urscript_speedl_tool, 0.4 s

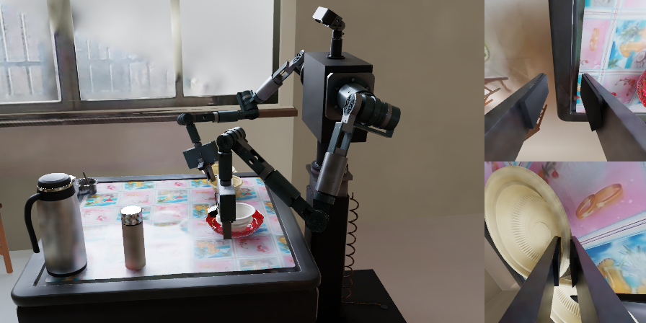R -135 839 2077, 36 92 -17, -84 40 37, 9. L -46 722 1362, 1 100 0, -10 0 100, 35. Camera 889, 0 34 94, 100 0 0

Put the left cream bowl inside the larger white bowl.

speedl(in_tool([0.051, -0.092, -0.096, -0.01, 0.04, 0.15]), a=5) # right
rq_move(255) # right
speedl(in_tool([0.000, 0.000, 0.000, 0.00, 0.00, 0.00]), a=5) # left
rq_move(141) # left
